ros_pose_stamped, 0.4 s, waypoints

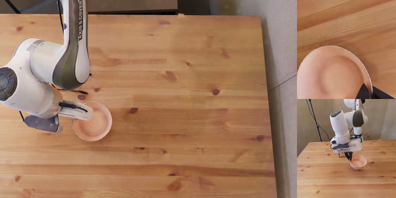R 653 -153 76, 7 21 -98, -23 -95 -22, 5. Camera 815 85 954, -23 0 -97, 4 100 -1
pose: {position: {x: 0.6525, y: -0.1529, z: 0.0763}, orientation: {x: -0.986, y: 0.121, z: -0.022, w: 0.109}}
gripper: {position: 0.0048}

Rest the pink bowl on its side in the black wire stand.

pose: {position: {x: 0.5916, y: -0.1677, z: 0.1595}, orientation: {x: -0.982, y: 0.089, z: 0.018, w: -0.163}}
gripper: {position: 0.0000}
